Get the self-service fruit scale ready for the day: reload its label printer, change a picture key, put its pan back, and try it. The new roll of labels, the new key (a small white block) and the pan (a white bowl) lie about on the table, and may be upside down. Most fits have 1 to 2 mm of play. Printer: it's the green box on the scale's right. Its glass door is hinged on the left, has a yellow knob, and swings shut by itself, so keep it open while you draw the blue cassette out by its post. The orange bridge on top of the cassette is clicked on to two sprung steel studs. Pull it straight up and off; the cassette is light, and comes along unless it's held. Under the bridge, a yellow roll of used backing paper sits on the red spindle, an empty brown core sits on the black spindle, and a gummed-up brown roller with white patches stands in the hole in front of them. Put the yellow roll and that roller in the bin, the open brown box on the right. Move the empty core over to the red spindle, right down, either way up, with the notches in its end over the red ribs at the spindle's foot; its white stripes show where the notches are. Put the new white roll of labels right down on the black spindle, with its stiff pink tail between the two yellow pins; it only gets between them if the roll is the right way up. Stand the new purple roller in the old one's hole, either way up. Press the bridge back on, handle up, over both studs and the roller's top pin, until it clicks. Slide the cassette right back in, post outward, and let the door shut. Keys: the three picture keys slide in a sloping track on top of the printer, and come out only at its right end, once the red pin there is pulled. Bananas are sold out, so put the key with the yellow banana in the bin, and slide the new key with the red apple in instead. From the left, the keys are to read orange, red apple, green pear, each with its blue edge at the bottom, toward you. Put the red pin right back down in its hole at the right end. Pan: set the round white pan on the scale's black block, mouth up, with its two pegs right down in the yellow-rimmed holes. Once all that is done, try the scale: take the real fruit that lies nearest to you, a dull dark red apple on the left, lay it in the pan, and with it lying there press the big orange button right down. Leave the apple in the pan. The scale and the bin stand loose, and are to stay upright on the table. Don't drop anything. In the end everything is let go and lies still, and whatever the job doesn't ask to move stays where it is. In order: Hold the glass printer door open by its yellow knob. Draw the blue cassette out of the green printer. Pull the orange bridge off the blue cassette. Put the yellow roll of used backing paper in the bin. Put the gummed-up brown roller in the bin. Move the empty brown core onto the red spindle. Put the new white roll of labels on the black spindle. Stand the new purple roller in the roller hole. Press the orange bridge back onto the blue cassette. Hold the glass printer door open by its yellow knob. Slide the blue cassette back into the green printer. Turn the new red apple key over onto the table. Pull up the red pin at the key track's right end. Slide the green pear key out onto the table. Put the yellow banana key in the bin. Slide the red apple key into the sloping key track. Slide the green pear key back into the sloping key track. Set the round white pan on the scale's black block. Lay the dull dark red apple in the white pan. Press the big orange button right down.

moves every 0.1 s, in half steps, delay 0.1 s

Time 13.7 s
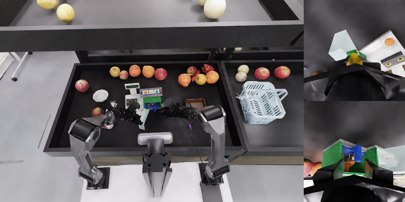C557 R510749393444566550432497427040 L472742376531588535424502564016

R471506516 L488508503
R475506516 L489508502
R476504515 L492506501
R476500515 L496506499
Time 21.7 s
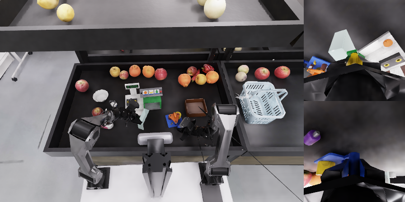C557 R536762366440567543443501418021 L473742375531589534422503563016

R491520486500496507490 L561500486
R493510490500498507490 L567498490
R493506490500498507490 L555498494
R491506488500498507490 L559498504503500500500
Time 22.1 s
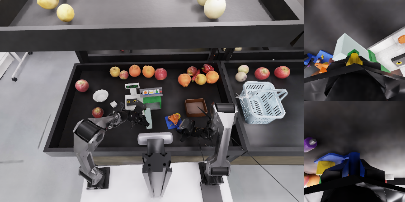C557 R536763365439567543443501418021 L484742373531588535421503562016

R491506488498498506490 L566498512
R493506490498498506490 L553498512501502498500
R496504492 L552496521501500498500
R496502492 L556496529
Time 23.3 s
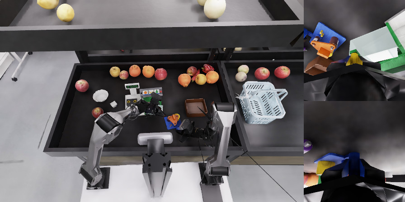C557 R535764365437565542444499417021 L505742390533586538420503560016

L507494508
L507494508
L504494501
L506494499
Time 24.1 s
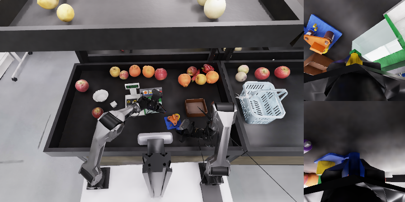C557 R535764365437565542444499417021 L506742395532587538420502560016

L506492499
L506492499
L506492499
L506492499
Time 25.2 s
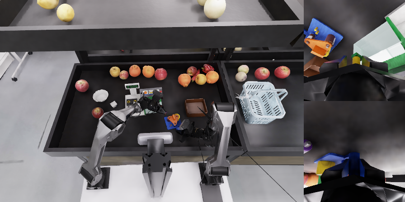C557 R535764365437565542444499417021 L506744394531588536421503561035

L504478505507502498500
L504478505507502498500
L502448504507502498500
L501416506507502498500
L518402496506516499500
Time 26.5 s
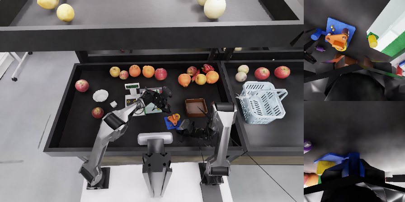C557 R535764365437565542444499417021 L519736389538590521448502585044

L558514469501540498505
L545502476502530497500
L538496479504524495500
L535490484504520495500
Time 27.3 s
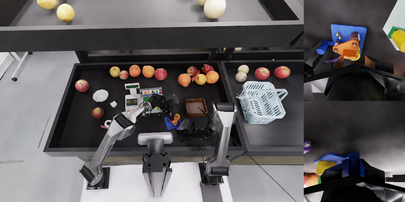C557 R535764365437565542444499417021 L527749385539591510470503595048

L527472488502510494500
L524470488502510494500
L525470486502510494500
L524468488502510494500
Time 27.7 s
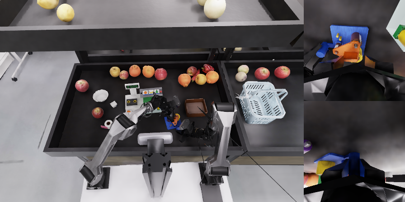C557 R535764365437565542443499418021 L528752384539592509473502596048

L522464487502508494500
L521464488500506493500
L520464487500506493500
L520464487500506493500
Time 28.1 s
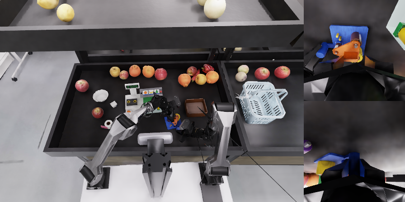C557 R535764365437565542443499418021 L529752384539591508475502597048

L520466487500504493500
L518466489500504493500
L516468489502504494500
L511470496
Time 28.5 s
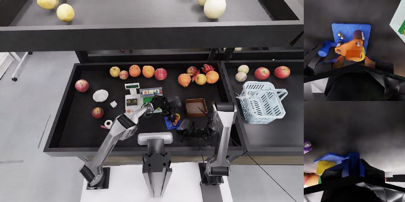C557 R535764365437565542443499418021 L531751383541591507476503597048

L504474501
L500484503
L499492502
hold
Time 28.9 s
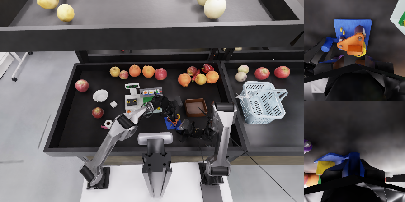C557 R535764365437565542443499418021 L531748382542590508477502597048

hold
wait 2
L499516502
L499526502
L499532502
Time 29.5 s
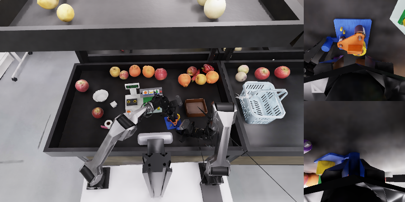C557 R535764365437565542443499418021 L531748382543590508478502597048

L499528504
L498530503
L498532503
L498532503
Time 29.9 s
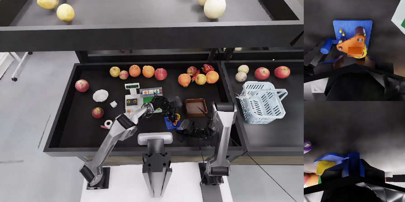C557 R535764365437565542443499418021 L531751382543590508478502597048

L498534503
L498534503499498502500
L498530503
L498524503
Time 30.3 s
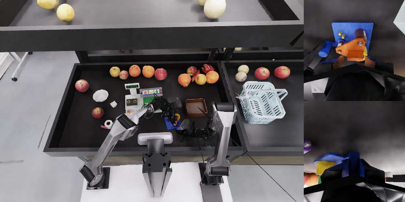C557 R535764365437565542443499418021 L531754382543590508478502597048

L498518503
L499514504
L498514503
L498514503
L498514503
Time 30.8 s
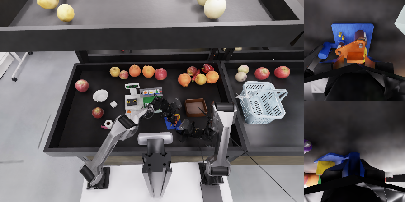C557 R535764365437565542443499418021 L531754382543590508477502597048

L499512502
L499508502
L499504502
hold
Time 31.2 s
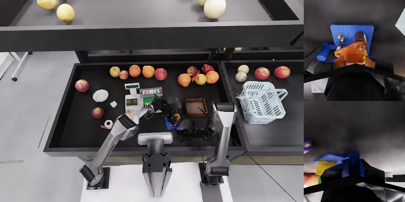C557 R535764365437565542443499418021 L531756382542590508477503597049

hold
hold
L500498500500500500460
L500498500500500500460
L500500500500500500467
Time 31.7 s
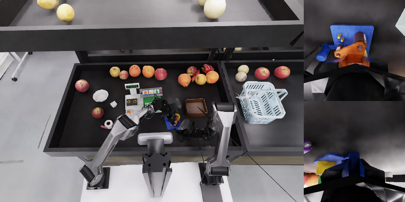C557 R535764365437565542443499418021 L531756383542590508477502597034

L500498500500500500467
L500498500500500500467
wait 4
L500488500
L500478500
L498466499
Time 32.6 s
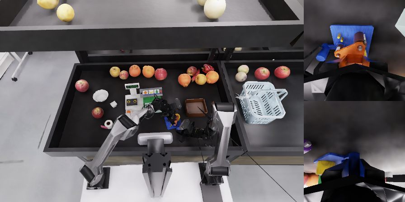C557 R535764365437565542443499418021 L531756382542590507477503597034

L500454500
L499440502
L502424501
R503500502 L505428504
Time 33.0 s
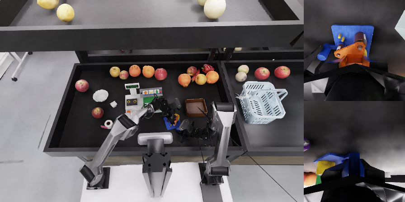C557 R534763364436564542446501416021 L529755382540591505476505597034

R506504502 L509436504505502496490
R509506502496506499490 L512444504506504495490
R503500502 L504470501
R503500502 L501490496
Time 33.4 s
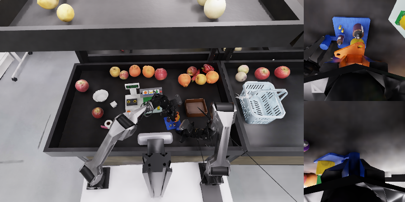C557 R534764364436565541444498417021 L531747383543590507476503597034

L501492496
L501492498
L501494498
L501496498
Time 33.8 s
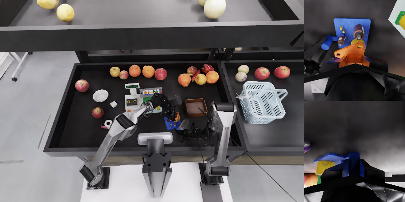C557 R535764364437565542444499417021 L531746383542590507476504597034

L503496500
hold
hold
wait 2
R498500499501498498517
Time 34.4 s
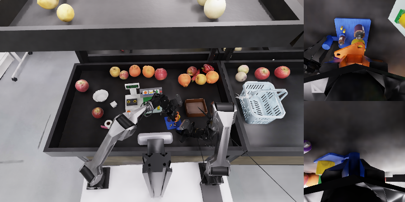C557 R535764364437565542443499418021 L531746383542590507477503597034

R498500499501498498517
R498500499500498500514
R497496500
R497496500
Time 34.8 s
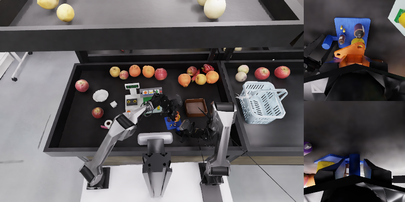C557 R535764364437566542443499418036 L531745383542590507477503597034

R497496500
R497496500
R514480491 L471508488500488507490
R532464481 L443514480500478513490
R536460475 L437516478502474514490
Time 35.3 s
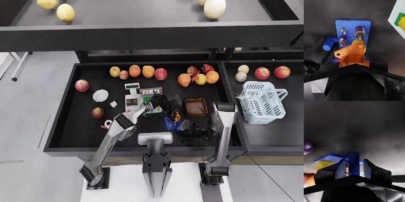C557 R537762363437565542444499417036 L527746380538592508474502596034

R532468487504500491500 L432518481506472512490
R529476502507500480500 L427520480507472510490
R527480510510500477500 L424522478507472510490
R526486519510500473500 L420524477508472509490
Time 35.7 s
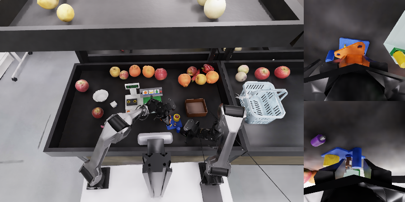C557 R542757362441568544444505417036 L515748376530594515460498592034

R521492526512500471500 L420526477508472509490
R519496532511502468500 L417528478510474507490
R520494540512504467505 L417530478509474504490
R522490547512506467505 L417532478508476503490
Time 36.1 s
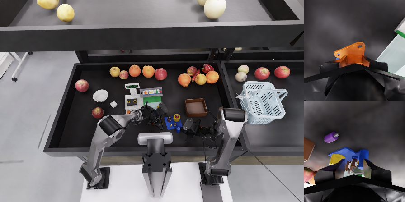C557 R545757365452575546447518417039 L502750370523594523447492584034

R524488548512506467500 L417532478507476500490
R523486550510506467505 L414534478504476498490
R524484551508508469505 L412534477504474495490
R523482552506510469500 L414536478501476496490
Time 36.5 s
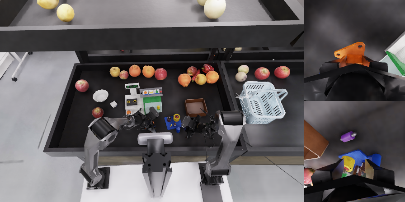C557 R548756371467580550451531418045 L489752366521593529435491575034

R520478553502514471500 L415536476500476493490
R516474552496516472500 L415538474499476492490
R514470551494518475500 L416540469497474490490
R506468545488518479507 L416540469497472490490
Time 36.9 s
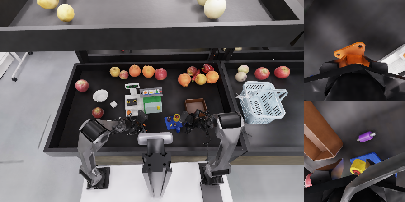C557 R551754379483584551452538421045 L475754362521592533424494564034

R498468539484520481507 L417540468496472489490
R493470532484520485500 L421538468496472492490
R481468528477522488505 L432548471494474491490
R470468523471522488505 L439558472495478494490
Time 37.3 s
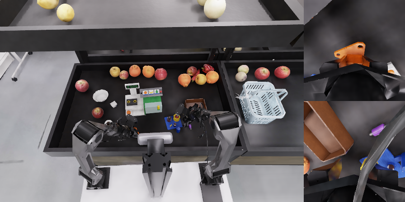C557 R550749386495589545449537422053 L463757357521591536414499551034

R454472511461520498500 L460564480495486496490
R444476498454518508500 L479568482494494501490
R440480487451512518500 L488554486494498501490
R436480479451508526500 L489542484493500502490
